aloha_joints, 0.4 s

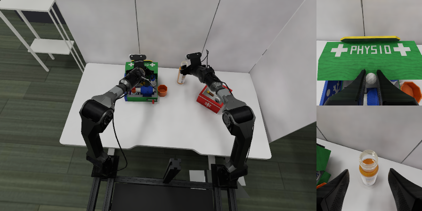R joints 22 119 -97 -3 22 4, 546 -90 201, 73 29 -62, 36 -93 -1, 63. L joints -24 104 -81 40 34 -55, 487 174 204, 72 5 -70, 8 -100 1, 16. Camera -136 40 961, 48 2 -88, 8 -100 2
[-0.426, 1.824, -1.420, 0.702, 0.592, -0.961, 0.16, 0.377, 2.078, -1.689, -0.047, 0.388, 0.062, 0.64]

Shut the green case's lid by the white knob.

[-0.503, 1.732, -1.168, 0.746, 0.585, -1.115, 0.11, 0.377, 2.078, -1.689, -0.047, 0.388, 0.062, 0.64]
